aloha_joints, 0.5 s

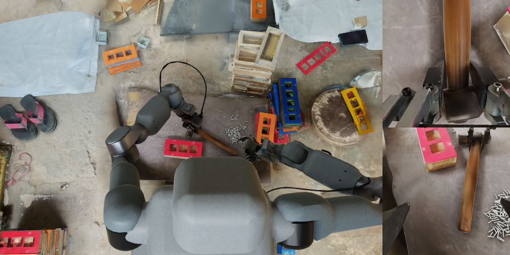R joints -38 17 -45 108 35 -6 -19, 307 -152 154, 23 64 -73, 94 -34 0, 101. L joints 16 -78 41 -39 10 -17 68, 441 7 16, -28 -41 -87, -84 55 1, 28. Camera -6 44 1487, 30 0 -95, -1 -100 0
[0.282, -1.354, 0.711, -0.688, 0.178, -0.292, 1.183, 0.28, -0.655, 0.305, -0.781, 1.891, 0.613, -0.106, -0.340, 0.99]

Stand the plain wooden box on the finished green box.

[0.260, -1.219, 0.678, -0.945, 0.138, -0.162, 1.276, 0.55, -0.646, 0.379, -0.786, 1.874, 0.590, -0.150, -0.329, 1.00]
